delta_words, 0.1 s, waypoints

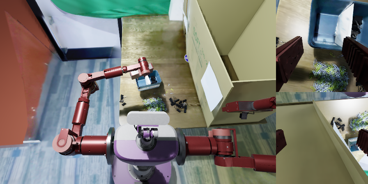R 512 819 365, -5 95 31, -100 -5 -2, 92. L 26 1063 747, -1 97 26, 93 -9 35, 48. Camera 1262, 0 87 50, 100 0 0

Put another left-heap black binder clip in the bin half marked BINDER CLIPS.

L left 101 down 108 near 88 tipnear 10 ccw 12 tipright 2 open 1
